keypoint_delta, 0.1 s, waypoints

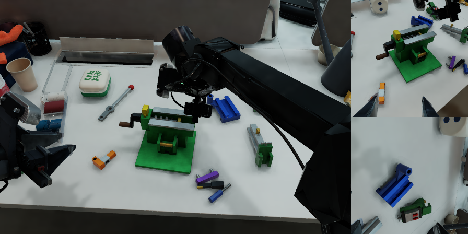R 70 447 506, 17 75 63, 15 -66 74, 69. L -207 392 299, 60 43 67, 77 -8 -64, 42. Camera 616, 0 73 68, 100 0 0

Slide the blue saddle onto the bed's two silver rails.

R541509517437502497503515491 L500501500496499504503499497
